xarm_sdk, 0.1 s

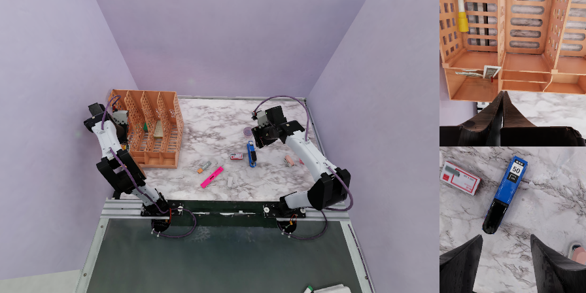R 298 -183 171, 45 26 -85, 51 -86 0, 51. L 289 491 161, 41 5 -91, 3 -100 -4, 0. Camera -180 34 939, 50 -1 -86, 1 -100 2
right.set_servo_cartesian([297.7, -182.7, 171.3, 179.9, -31.6, 30.4])
right.set_gripper_position(503)
left.set_servo_cartesian([289.0, 490.6, 161.0, -177.3, -24.0, 0.7])
left.set_gripper_position(0)

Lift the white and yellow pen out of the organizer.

right.set_servo_cartesian([297.7, -182.8, 171.1, 179.9, -31.6, 30.4])
right.set_gripper_position(507)
left.set_servo_cartesian([311.0, 522.5, 169.6, -171.3, -26.8, 3.0])
